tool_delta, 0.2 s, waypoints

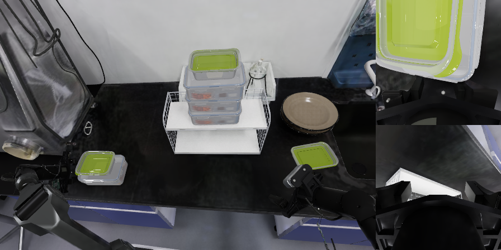R 220 650 218, -43 76 48, -77 -3 -63, 85. L -593 761 378, 26 86 44, -1 46 -89, 48. Camera 813, -10 79 61, 99 13 0

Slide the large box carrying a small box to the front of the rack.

R501501501500501500501 L552509522489512499499
